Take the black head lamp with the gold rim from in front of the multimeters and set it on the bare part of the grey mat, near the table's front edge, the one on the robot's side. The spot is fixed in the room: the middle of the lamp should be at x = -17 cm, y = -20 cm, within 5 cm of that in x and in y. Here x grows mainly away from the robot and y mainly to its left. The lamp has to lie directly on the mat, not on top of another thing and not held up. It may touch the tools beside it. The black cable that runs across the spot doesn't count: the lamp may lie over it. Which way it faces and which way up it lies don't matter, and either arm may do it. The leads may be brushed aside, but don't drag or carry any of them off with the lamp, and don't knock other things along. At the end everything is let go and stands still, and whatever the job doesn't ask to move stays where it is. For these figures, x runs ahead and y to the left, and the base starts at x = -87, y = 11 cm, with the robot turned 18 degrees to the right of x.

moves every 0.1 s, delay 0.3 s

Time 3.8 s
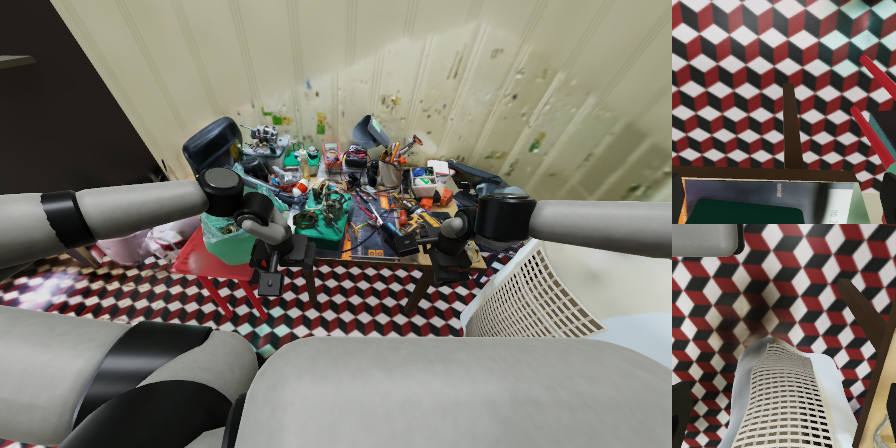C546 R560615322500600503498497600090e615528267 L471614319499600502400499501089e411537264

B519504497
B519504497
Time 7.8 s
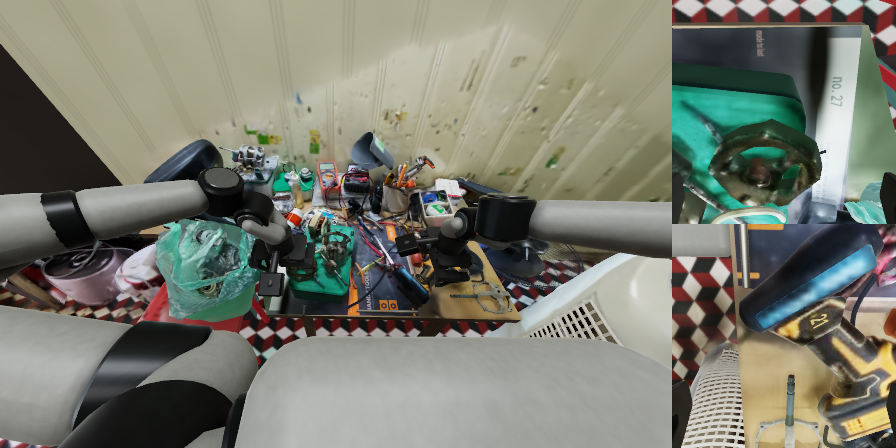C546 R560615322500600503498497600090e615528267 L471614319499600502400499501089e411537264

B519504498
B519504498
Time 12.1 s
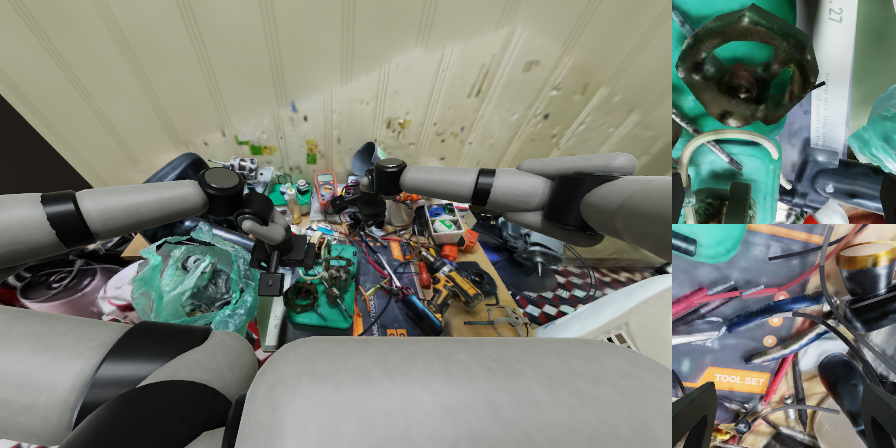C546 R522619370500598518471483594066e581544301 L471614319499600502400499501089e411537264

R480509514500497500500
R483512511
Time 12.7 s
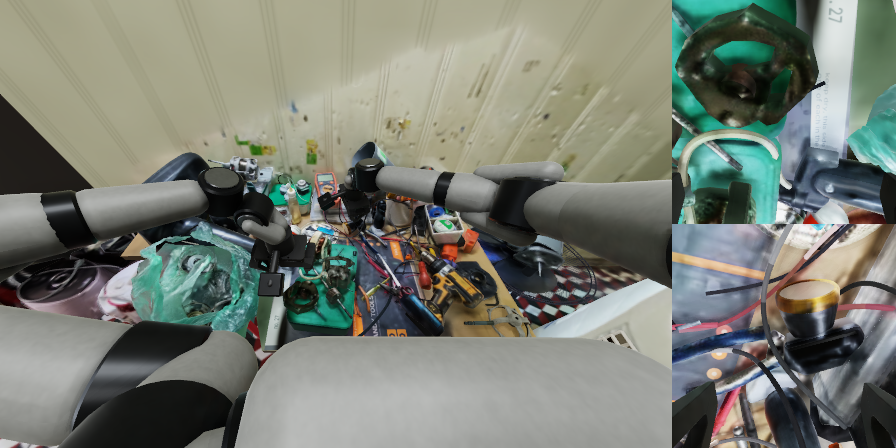C546 R513627383501598519468482593066e566550306 L471614319499600502400499501089e411537264

R492505506
R496507503
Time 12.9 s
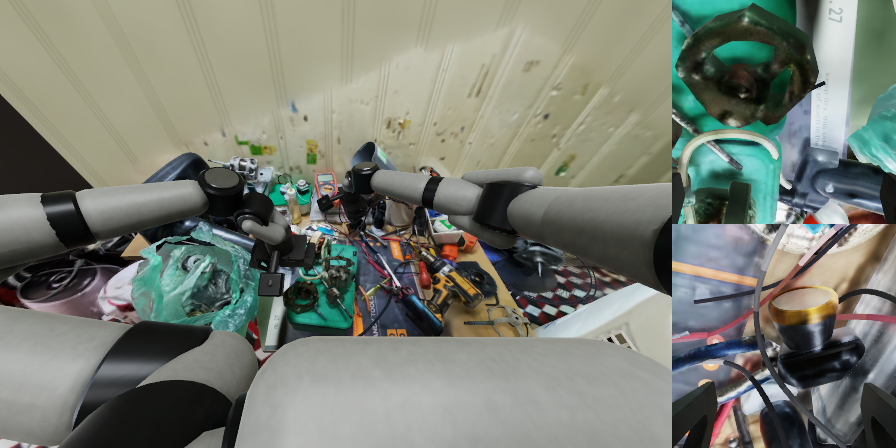C546 R511630384501598518468483593066e562552306 L471614319499600502400499501089e411537264

R497508503
R497508502
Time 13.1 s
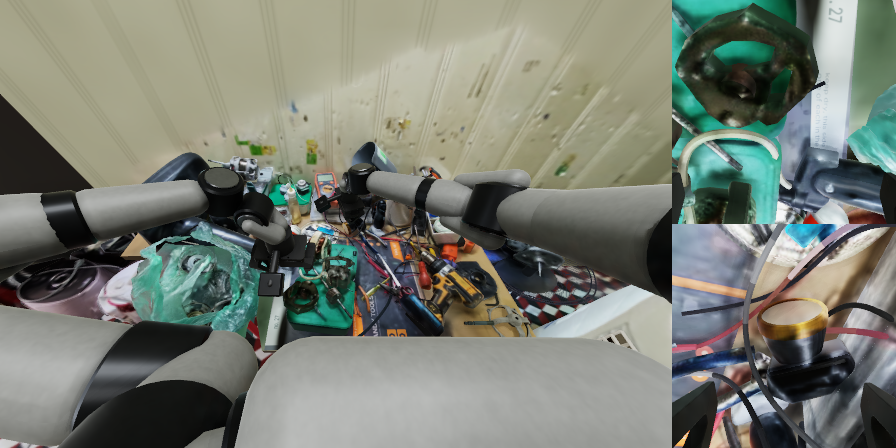C546 R510631385500598518466483593066e560553307 L471614319499600502400499501089e411537264

R497506502
R497505503
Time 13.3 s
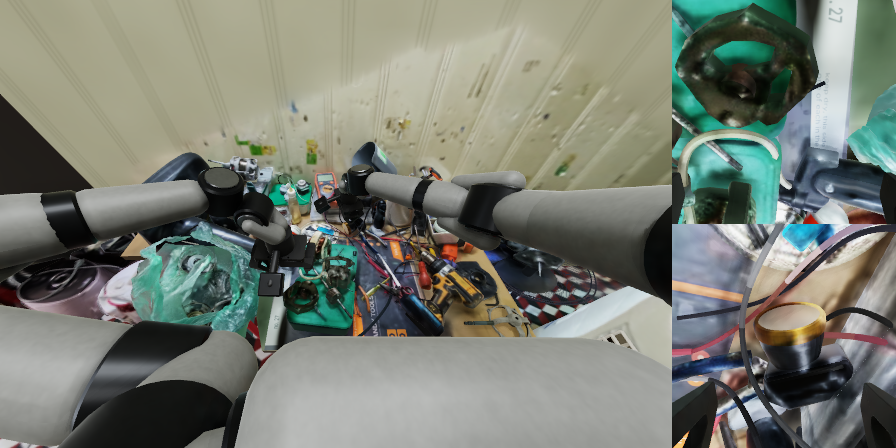C546 R509632386500598519467483593066e559553307 L471614319499600502400499501089e411537264

R498505503
R498505502
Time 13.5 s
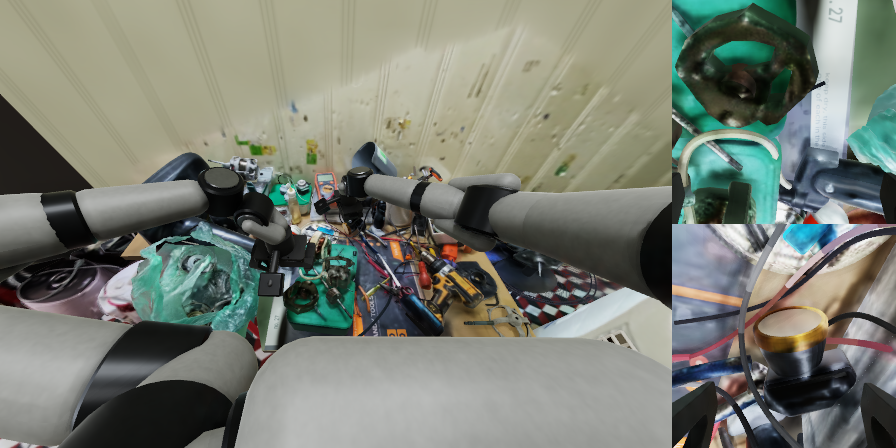C546 R509634386500598518466483593066e557554307 L471614319499600502400499501089e411537264

R498504502
R498502502
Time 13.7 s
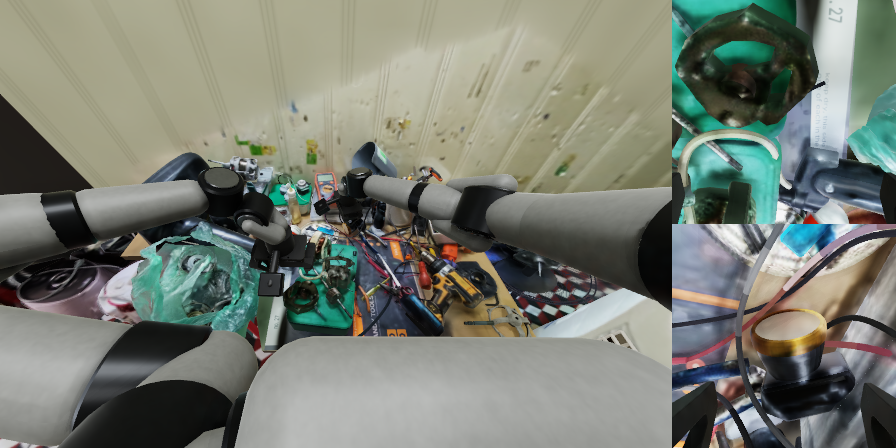C546 R509635386500598519467483593066e556555307 L471614319499600502400499501089e411537264

hold
hold
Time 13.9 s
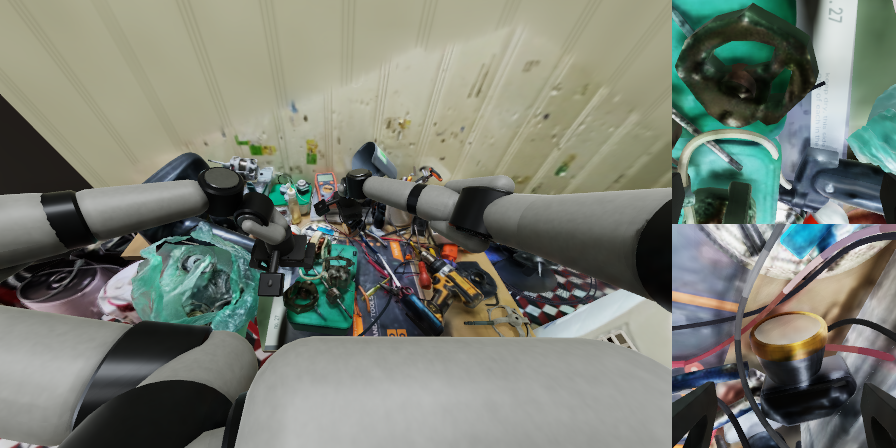C546 R509636386500598518466483593066e556555307 L471614319499600502400499501089e411537264

hold
hold
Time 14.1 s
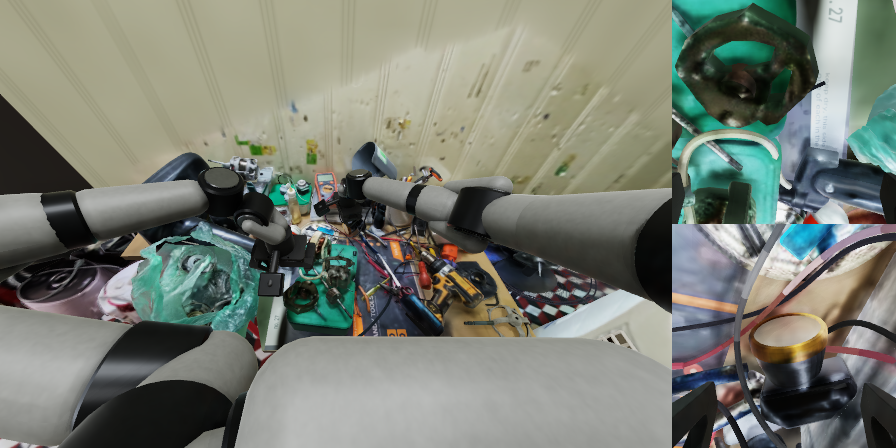C546 R509636386500598518467483593066e556555307 L471614319499600502400499501089e411537264

hold
hold
hold
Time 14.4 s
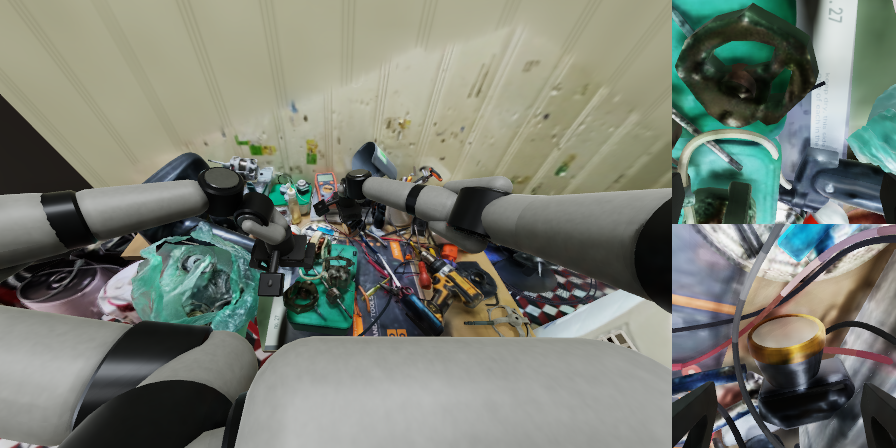C546 R509636387500598519466482592066e555555307 L471614319499600502400499501089e411537264

R501509501500497500500
R502518502500493500500
R502529502500492499500
R501534503500492499500
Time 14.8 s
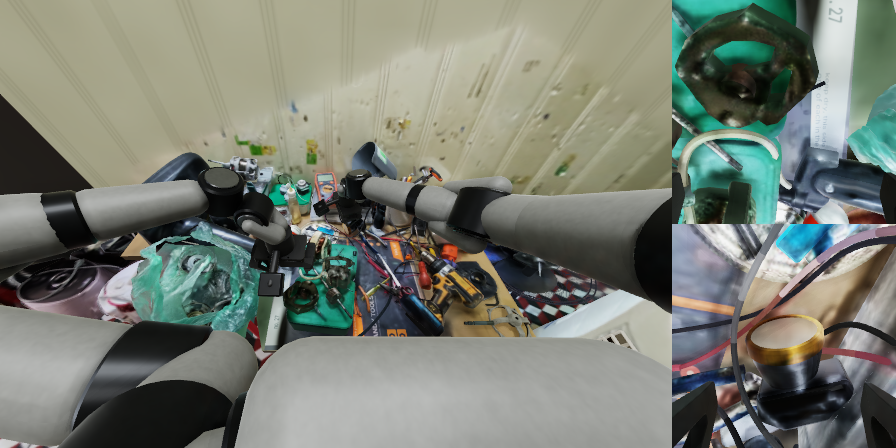C546 R508637387499598520464481592066e555556307 L471614319499600502400499501089e411537264

R496528501499495500500
R492521498
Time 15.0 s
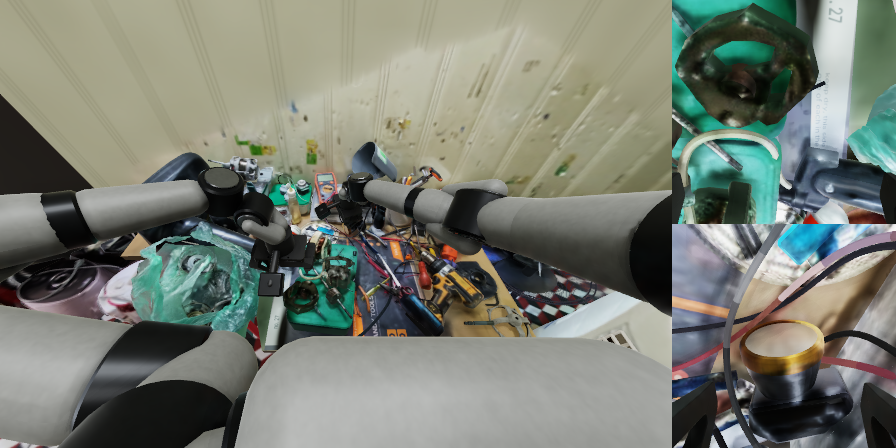C546 R509641388499598520460481590066e553557306 L471614319499600502400499501089e411537264

R490516499
R493516498
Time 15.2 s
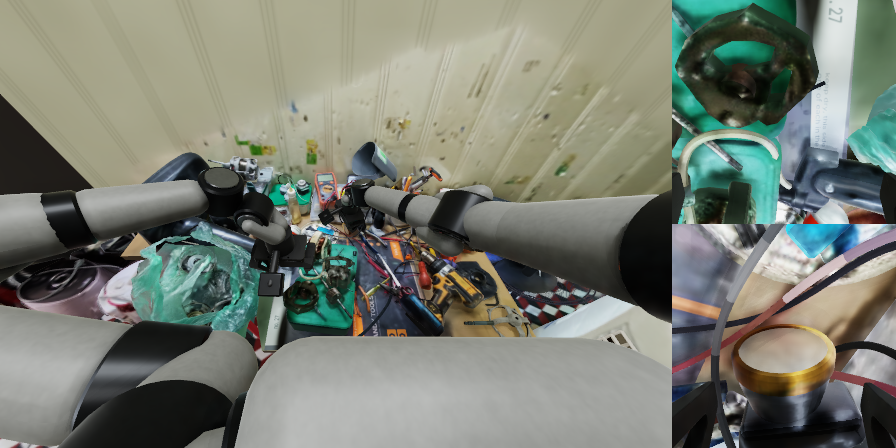C546 R511648390499598520456482588066e548558306 L471614319499600502400499501089e411537264

R497511496
R496505495
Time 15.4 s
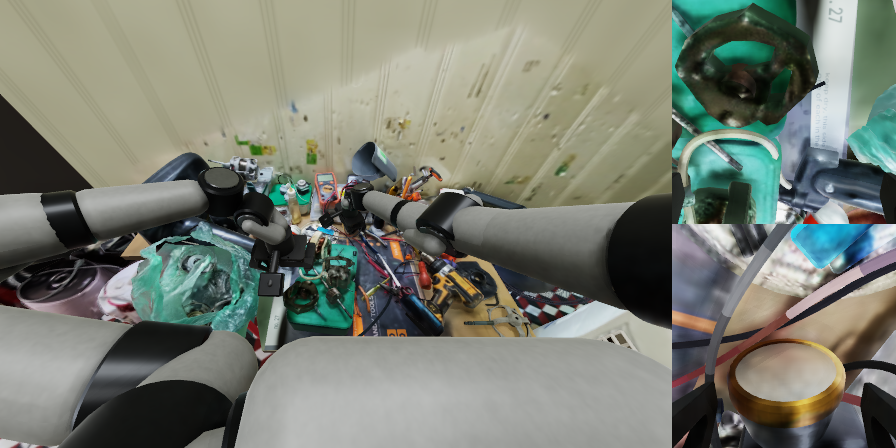C546 R510651391499598521455480587066e544563306 L471614319499600502400499501089e411537264

R496498498499500500460
R497498499499500500460
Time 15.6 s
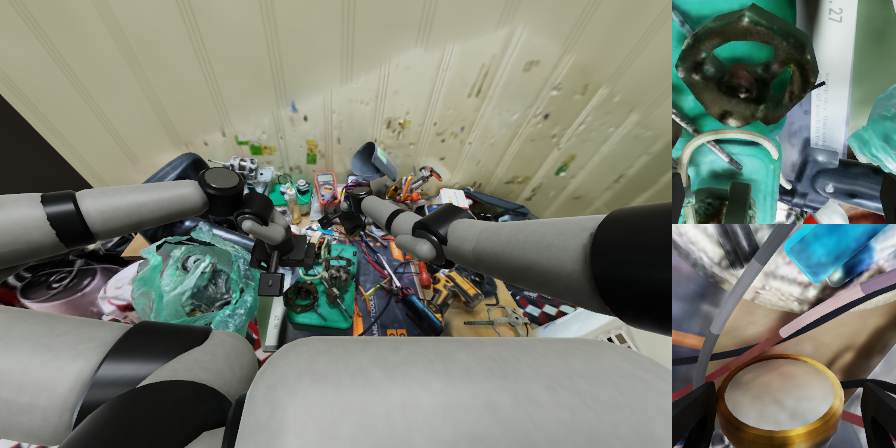C546 R510654391499598521456481588066e544566305 L471614319499600502400499501089e411537264

R499498499499500500460
R499498499500500500460
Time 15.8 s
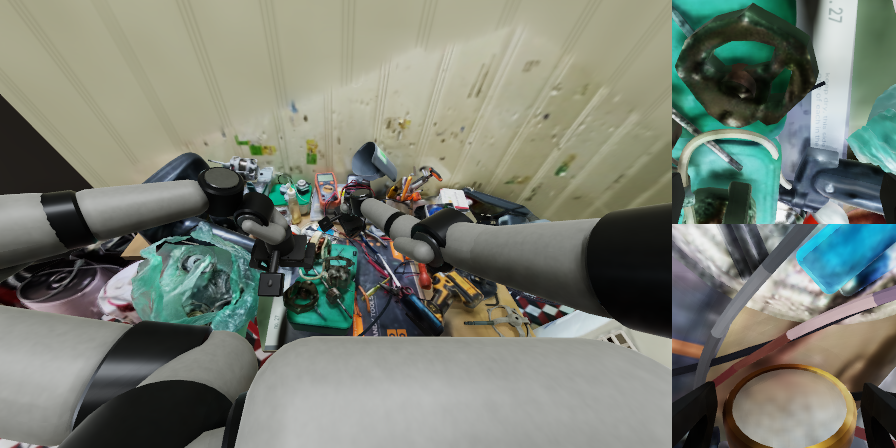C546 R510655390499598520455481588060e544567305 L471614319499600502400499501089e411537264

R500499500500500500460
R502492501
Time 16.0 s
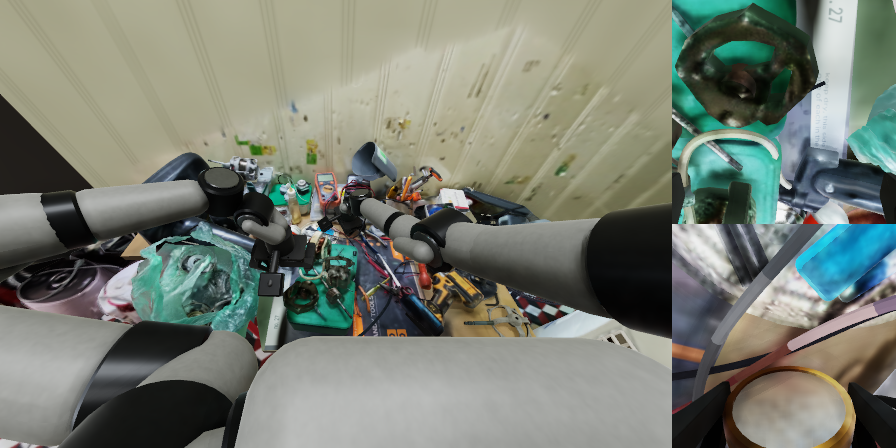C546 R509655390498598520455482588053e544567304 L471614319499600502400499501089e411537264

R502485501
R503474504
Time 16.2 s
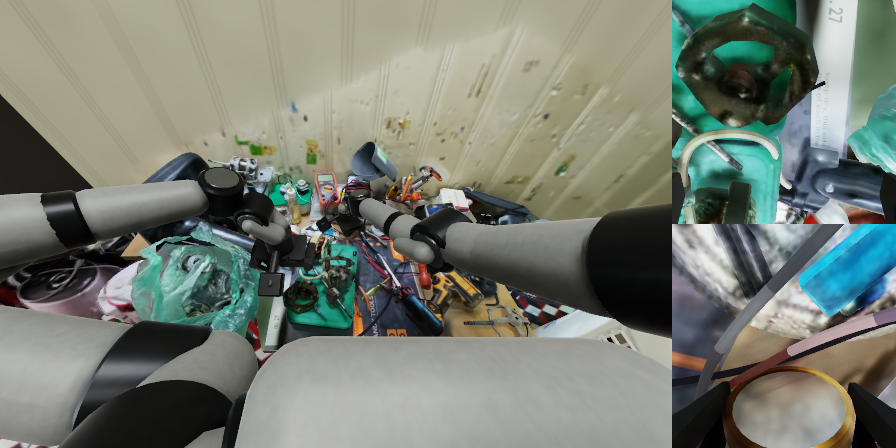C546 R508655389498598519455482587053e544566305 L471614319499600502400499501089e411537264

R503465508
R501454507503501499490
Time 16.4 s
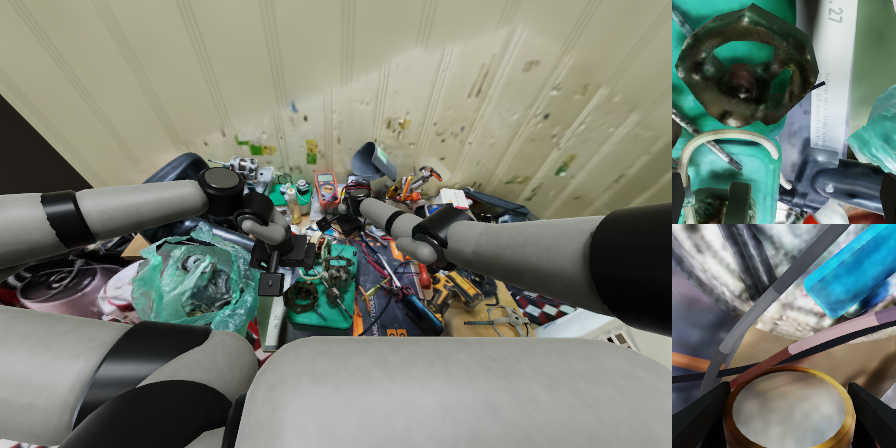C546 R508654388497598517455483588053e545565305 L471614319499600502400499501089e411537264

R500448503
R498448500
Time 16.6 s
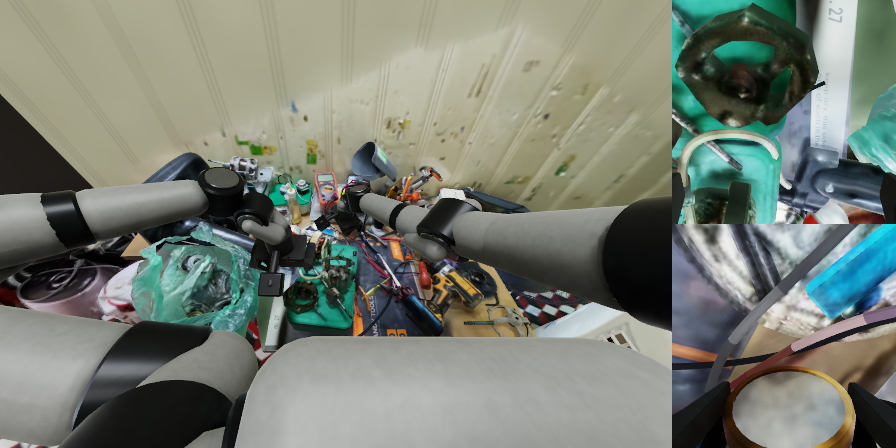C546 R507649387497598517455483588053e547561306 L471614319499600502400499501089e411537264

R497452499
R497466497
